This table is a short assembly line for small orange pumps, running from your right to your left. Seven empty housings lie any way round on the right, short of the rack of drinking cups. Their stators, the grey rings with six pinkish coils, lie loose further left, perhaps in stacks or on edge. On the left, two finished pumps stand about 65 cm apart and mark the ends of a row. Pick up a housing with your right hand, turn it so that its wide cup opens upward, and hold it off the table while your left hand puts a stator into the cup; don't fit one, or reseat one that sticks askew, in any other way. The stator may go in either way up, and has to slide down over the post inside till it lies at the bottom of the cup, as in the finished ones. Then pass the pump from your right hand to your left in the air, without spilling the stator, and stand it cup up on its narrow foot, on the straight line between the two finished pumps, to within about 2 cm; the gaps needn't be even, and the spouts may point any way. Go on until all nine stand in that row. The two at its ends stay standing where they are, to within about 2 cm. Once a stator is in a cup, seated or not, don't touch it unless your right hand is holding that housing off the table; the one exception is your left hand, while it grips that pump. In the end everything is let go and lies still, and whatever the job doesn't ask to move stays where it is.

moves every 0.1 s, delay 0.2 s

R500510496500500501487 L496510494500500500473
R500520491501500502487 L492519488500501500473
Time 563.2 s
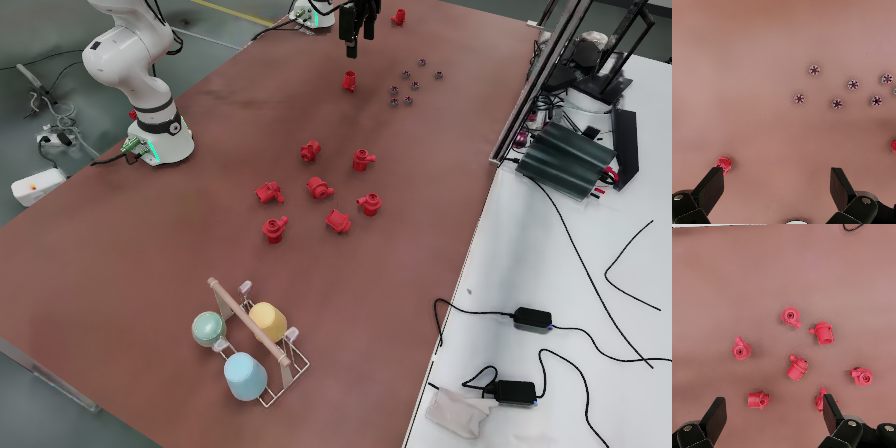C553 R520603439509600498455502411084e401551469 L612584651500600502448501415085e511546701

R500532486501499504487 L488530480500501500475
R501540481502499504500 L483537475499501500490
R502542479502498504500 L480538475
R503543478502498504500 L477537476
R502542478502498503500 L475535477499500499500
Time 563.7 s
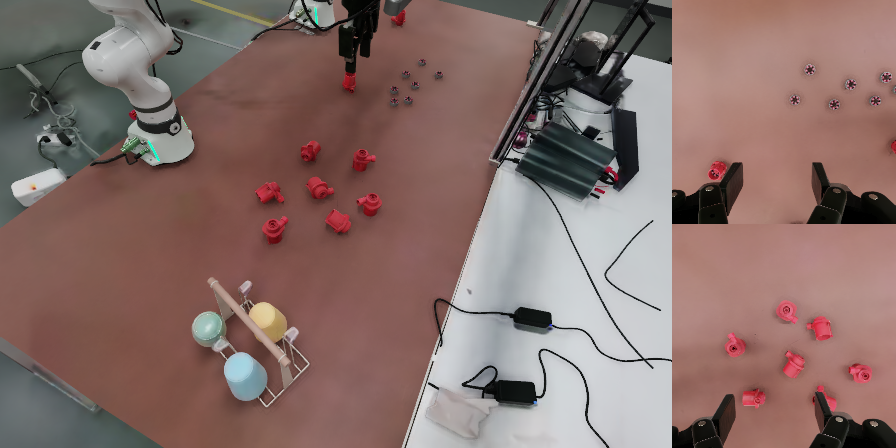C553 R519612436504600499455501411071e403552468 L611593645499600502446501416058e510546701

R502542479502498503500 L474534478
R502532484 L477525483
R502532484501498502500 L477526483
R502533484501498503500 L478527483498500499500
R501537481501498503500 L477531480
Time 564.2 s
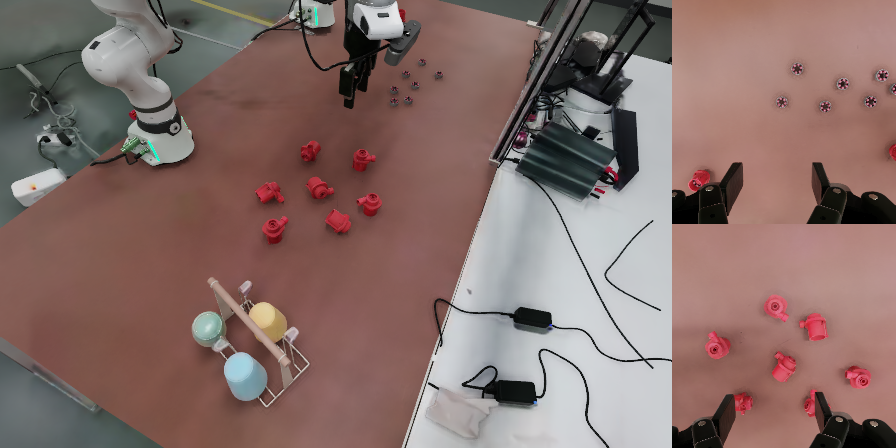C553 R519628429499600501456501410071e408554465 L606608636499600503445502417058e508546700

R502531483501498503500 L479525483
R502534481501498503500 L478527482
R502535480501498503500 L478527481497499499500
R502538478501498503500 L478531478497500499500
R503531481501498503500 L480525482
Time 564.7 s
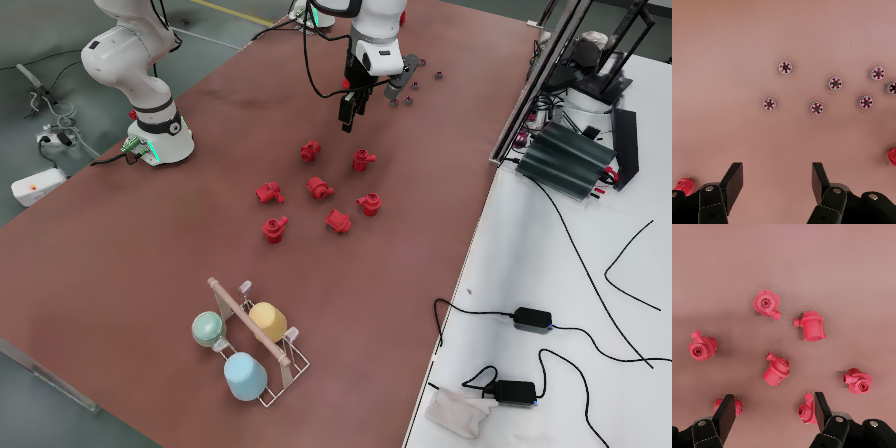C553 R518640424494600504456501410071e413557462 L601620628499600503443502418058e507546699

R503533480501498503500 L480526481
R504534480501498503500 L480528479
R505536477501498503500 L480532476498499499500
R506529480500498502500 L483527479
R506531478500497503500 L484530478498500500500
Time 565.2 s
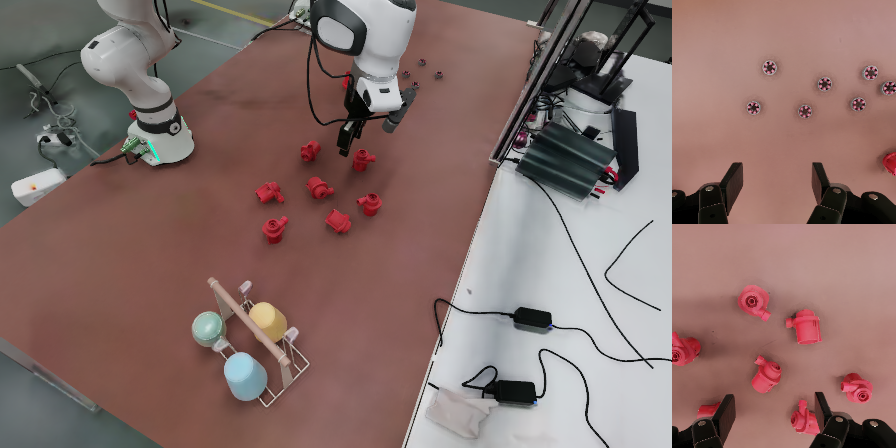C553 R517654419488599506457501410071e418561458 L596631621500600502442502418058e506546698

R506533477500497503500 L486531477
R506537475500497504500 L486535474
R506531478500498503500 L488530477
R506532478500498503500 L487531476499500500500
R506532478500497503500 L487532476
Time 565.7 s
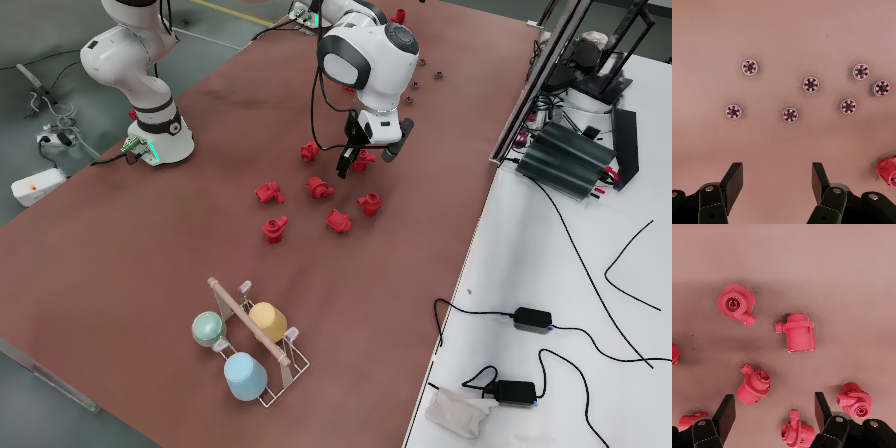C553 R517667413484598508458501409071e425567453 L590643614500600501441501419058e507547696

R506534477500497503500 L486535474
R506528480500497502500 L489529479
R506527482500497502500 L489531479500501499500
R505526485500497502500 L490532478
R505526486500497502500 L489536476
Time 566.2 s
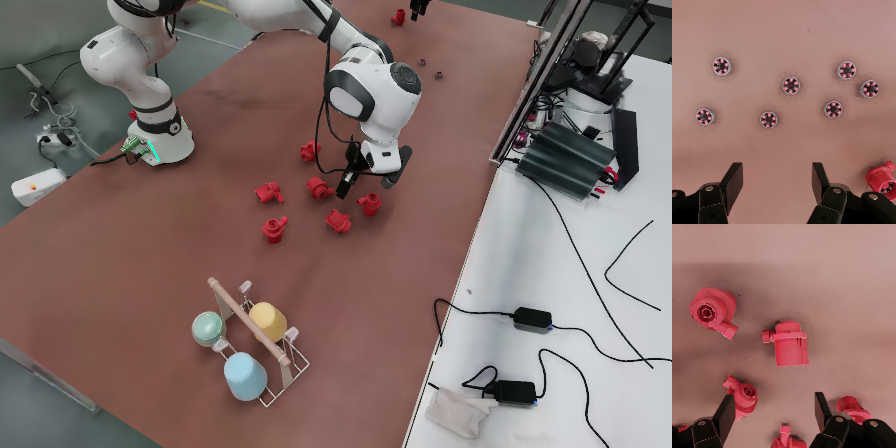C553 R517680408479597510459501409071e431574449 L584655605498600500441499420058e511549691

R505521488 L491530480
R504519489499498501500 L491531479
R504517490 L491532478501501498500
R503517491499498501500 L490535476
R503513492 L492529479
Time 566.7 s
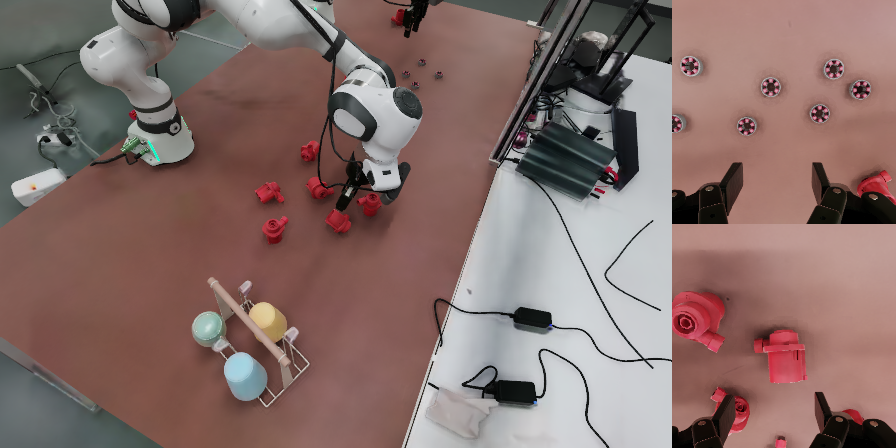C553 R517689407476596512460501408071e434580447 L579668598498600500440499420058e516551686

R504508492 L491531477
R504504492 L492532476500501498500
R505501492 L492534473
R504499492 L495526477
R504499492 L497526478
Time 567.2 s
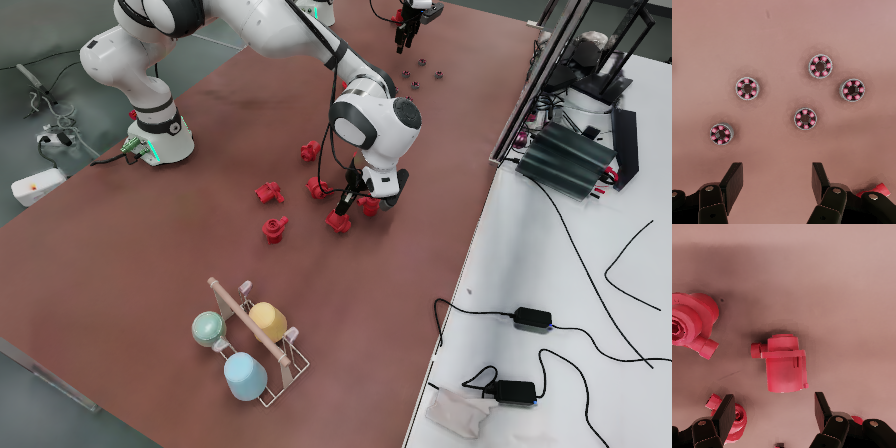C553 R516693407475596512460501408071e436582446 L574680591498600500438499421058e520555680

R504499492 L499523481500501498500
R503500493 L501521483
R503501495 L501519484
R501502497 L502513486
R501501499 L504511489
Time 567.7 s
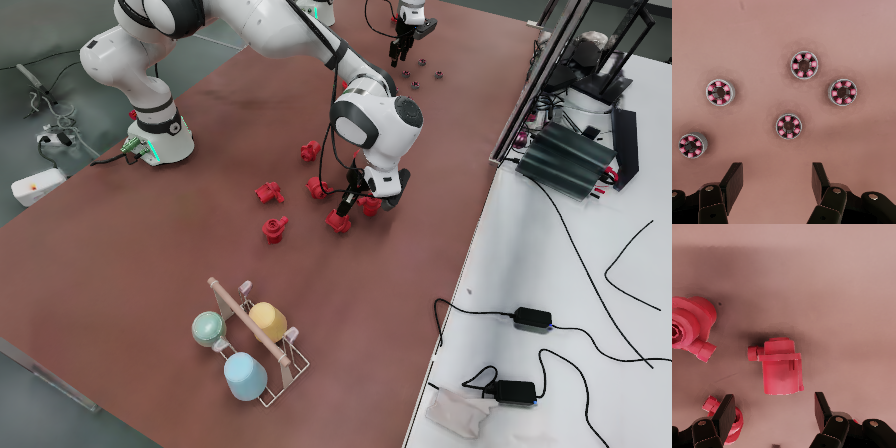C553 R517692405475596510461500408071e436582446 L571690586498600500437499422058e524560675

L505509491
L506509493
R500499502 L506509493
R499499502 L506510493
R499499502 L507510493
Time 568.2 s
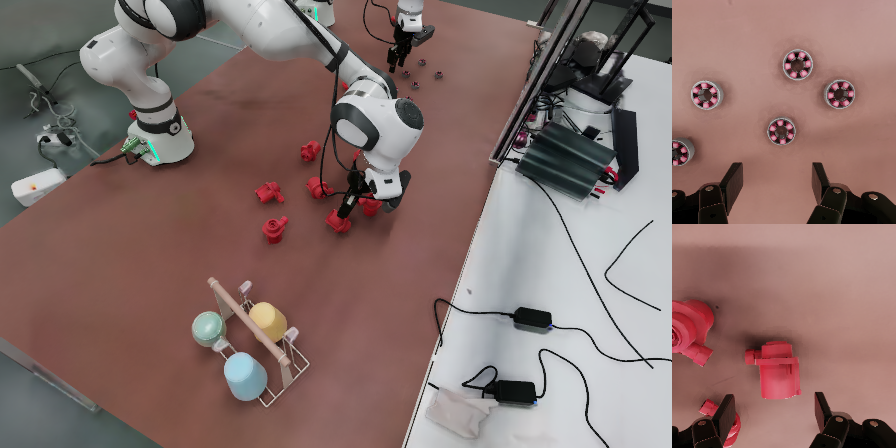C553 R518693404475596510461500408071e436583445 L570695584498600500437499422058e526562673

R499499502 L507508494
L507505494
L507502494
L507500494
L507499494
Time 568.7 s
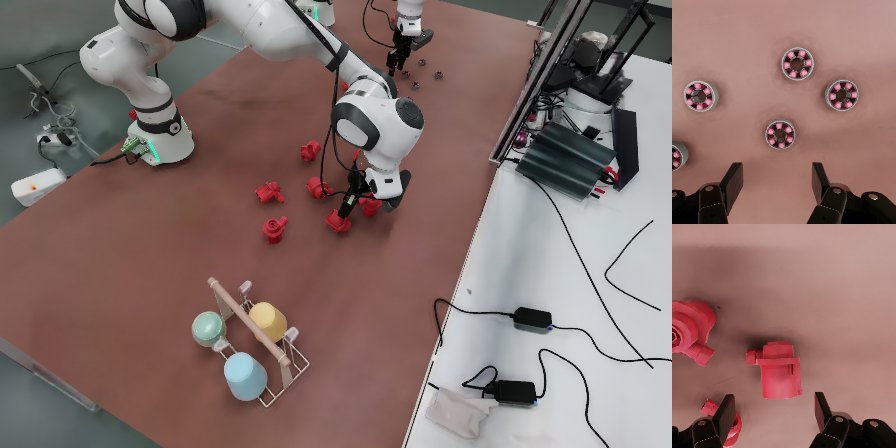C553 R518693404475596510462500408071e436583445 L570698584497600500437498422058e527564671

L505500495
L503501496
L502502498
L501501500
hold
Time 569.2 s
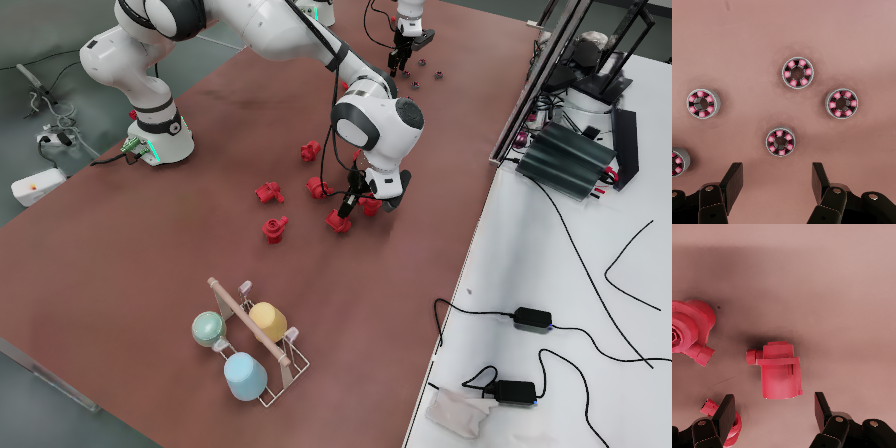C553 R518693404475596510461500408071e436583445 L571698583500600500437500422058e527564671

hold
hold
hold
hold
hold
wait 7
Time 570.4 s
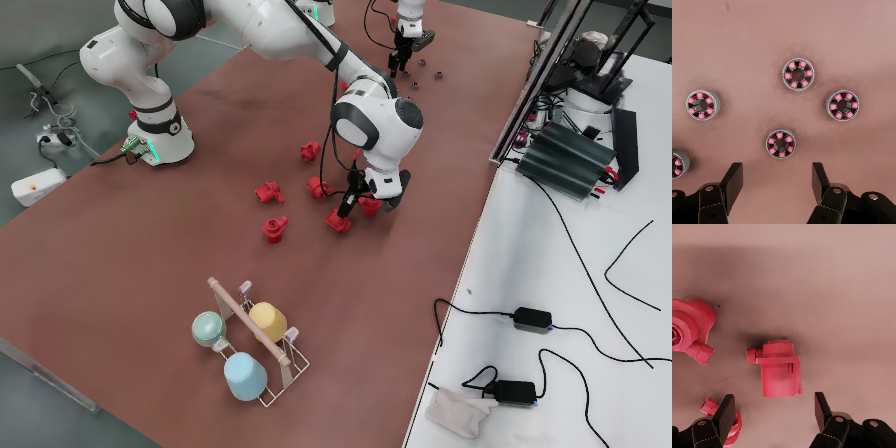C553 R518693405475596510462500408071e436583445 L572698583500600500437500422058e527565670

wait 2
R498512499500500501500
R495524499501499502500
R496523499
R497529498
R500531498500499500500
R501531498500498500500
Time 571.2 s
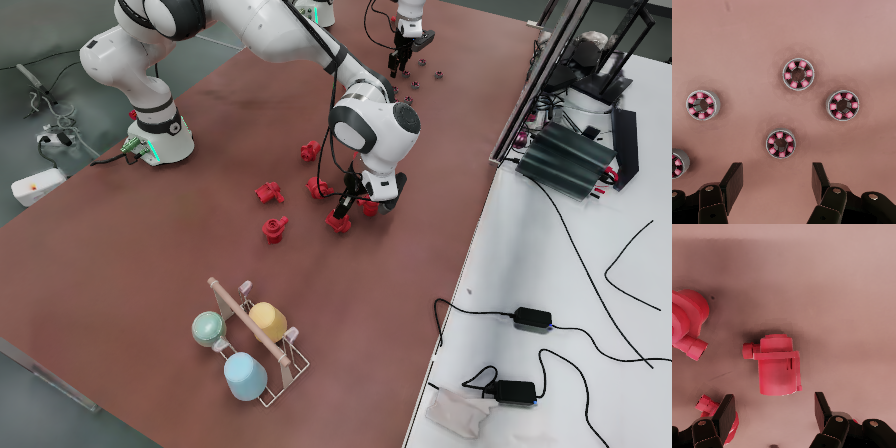C553 R515696405473596511462500408071e436583445 L572698583500600500437500422058e527565670

R502525498
R503522497
R504520497
R504518497
R504518497
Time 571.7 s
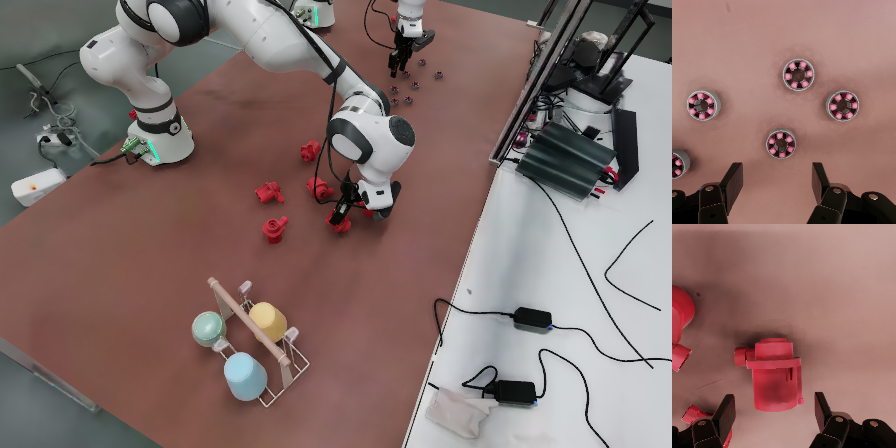C553 R513703406471595511462500407071e437585444 L572698583500600500437500422058e527565670

R504517497
R504517497
R504517497
R504516496
R504514496
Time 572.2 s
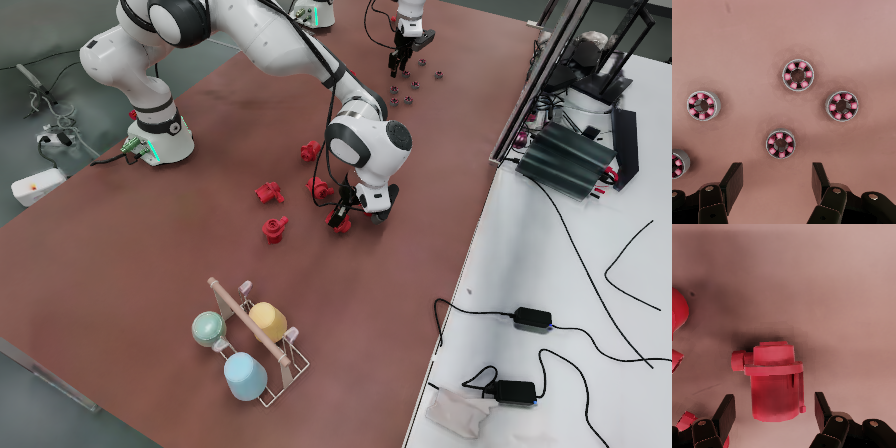C553 R512706406471595511462500407071e438586444 L572698582500600500437500422058e527565670

R505511496
R506510496
R506509495
R506509495
R505508496
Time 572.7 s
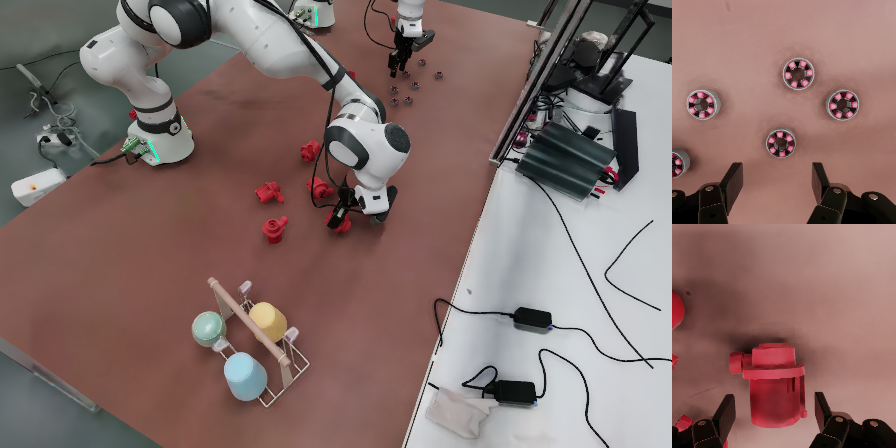C553 R512708406471595511462500407071e438586444 L571698583500600500437500422058e527564670

R504506496
R504503497
R503500497500500500460
R503498498500500500460
R501498499500500500460
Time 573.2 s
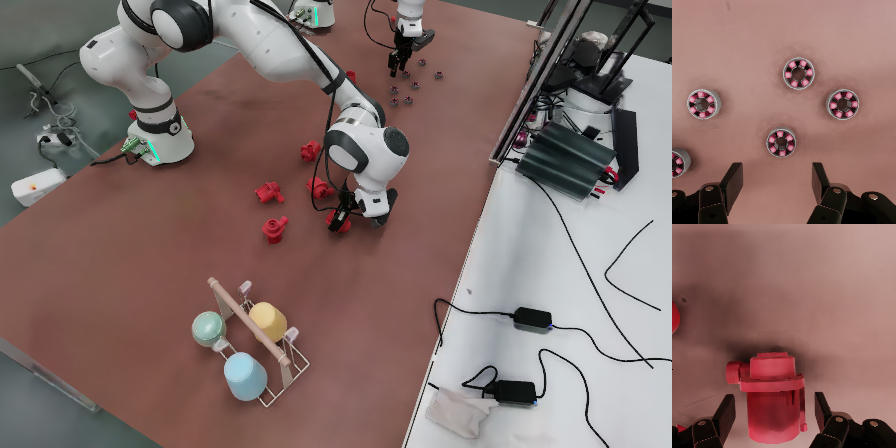C553 R512711406472595511463500407071e439588444 L571698583500600500437500422058e527564670

R499498500500500501460
R498499501500500501460
R498499501500500501460
R498499501500500501460
R498499501
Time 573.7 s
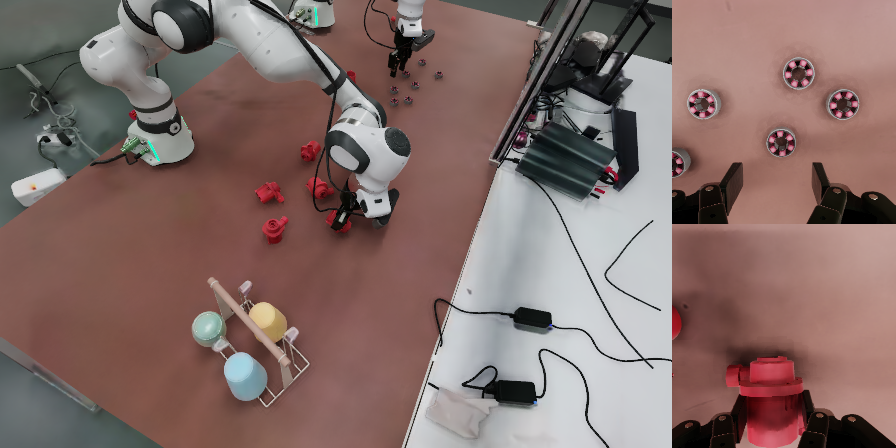C553 R513710405473596511463500407049e439588443 L571698583500600500437500422058e527564670

R498499501
hold
hold
hold
hold
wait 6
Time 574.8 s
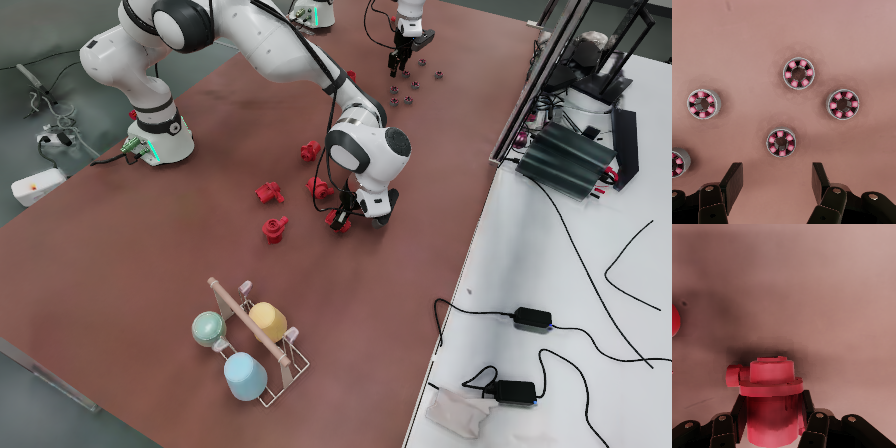C553 R513710405472595511463500407049e439588444 L571698583500600500437500422058e527565670

R500488500 L500512499
R500477500 L501523498
R501463505503503501490 L501531497
R501452510505505502490 L503537496
R501451513506507502490 L505538495
R506459527508510502490 L506534494
R508469539509512503490 L506529494
R511477548510513504490 L506525493
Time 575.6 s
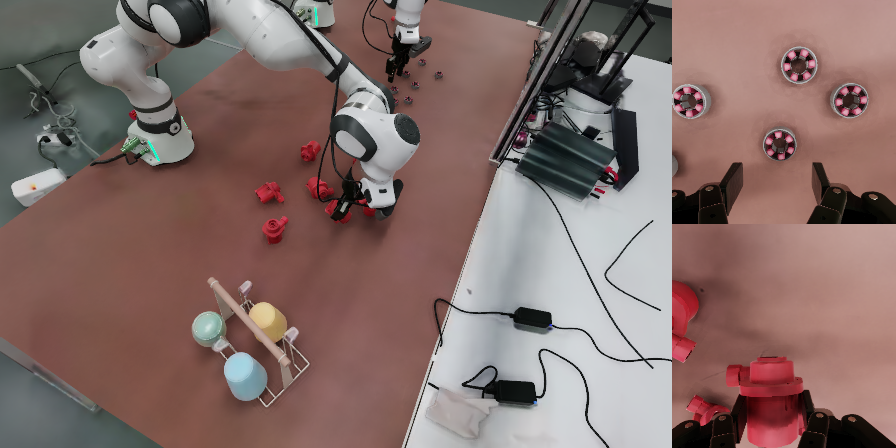C553 R513698406469594514461501408049e438586445 L570705584499600500437499422058e529567669

R510486541508511503490 L507520492
R512491543508511502490 L507518492
R512494545509512503490 L507516491
R513496551510513503490 L507516491
R512497543509511503490 L507515491
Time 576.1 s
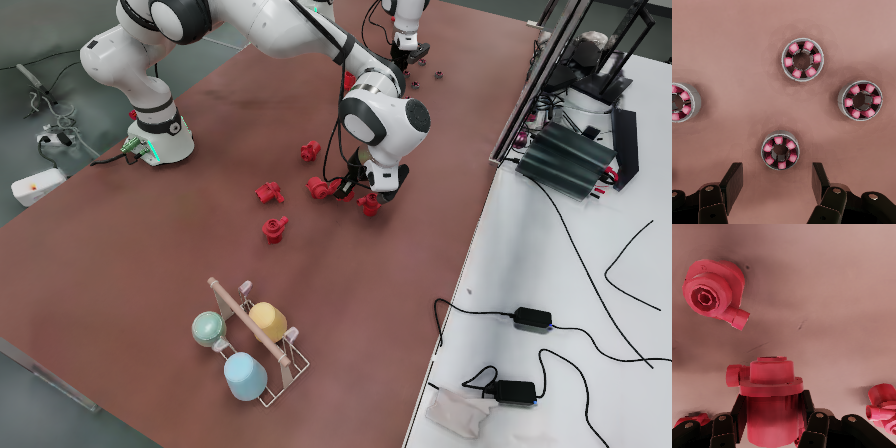C553 R515690419466591525452506413049e438585446 L570711585498600500437499423058e531570667

R514498543509511503490 L507514491
R515498546509512504490 L507512491
R516497550510513504490 L507511491
R515498542508511503490 L507511491
R515497543509511503490 L506510491
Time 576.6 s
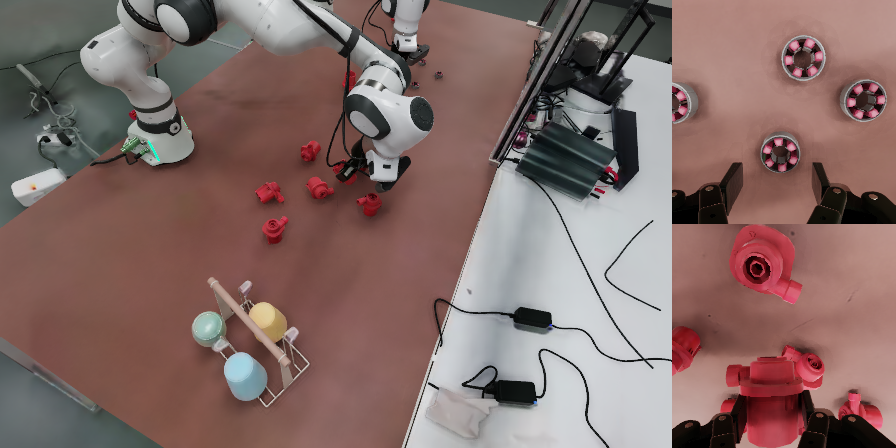C553 R517688435465586537443511419049e439585448 L570712585498600500436499423058e532571666

R515496545509512504490 L504508493
R515495550510513505490 L502505495
R514496542509512504490 L502501498
R514496544509512504490 L501498501
R515496546509512504490 L500496502
